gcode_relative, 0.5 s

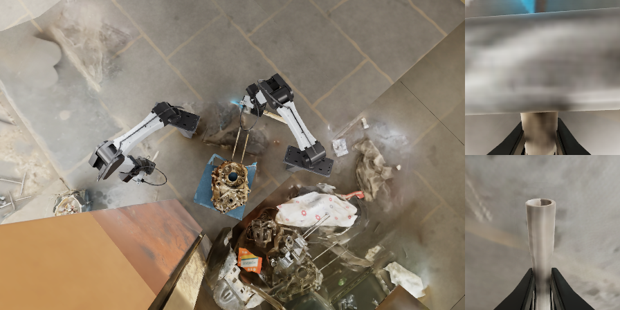R 245 -444 53, -7 3 -100, -13 -99 -2, 15. L -260 28 35, -9 0 -100, -99 7 9, 22. Camera 217 33 1542, -12 -4 -99, -32 95 0

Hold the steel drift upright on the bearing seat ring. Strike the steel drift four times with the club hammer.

T1 G91 G1 X0.1 Y1.5 Z-16.8 A0.2 B0.0 C0.0 S0.0
T2 G91 G1 X-7.6 Y-5.2 Z-0.8 A-0.2 B1.7 C-0.1 S0.0
